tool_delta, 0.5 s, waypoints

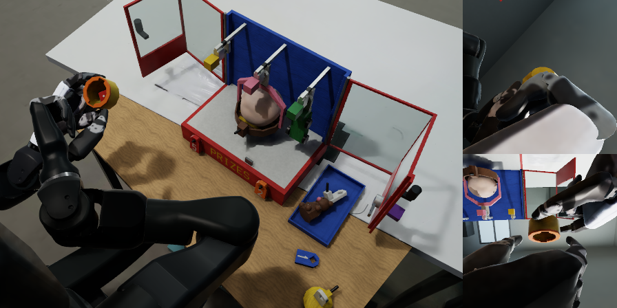R -253 537 445, 49 26 84, -86 -3 51, 65, tips -23 94 167, -25 178 179, -27 98 112, -47 103 114, -63 103 107. L -244 556 485, 81 -53 -25, -5 -49 87, 55, tips 48 99 159, 49 175 163, 42 111 102, 62 113 95, 78 117 89. Camera 821, 0 84 54, 100 0 0

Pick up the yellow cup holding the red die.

R508496490498504506506t500500500i500500500l500500500 L500499500500500499456t500500500
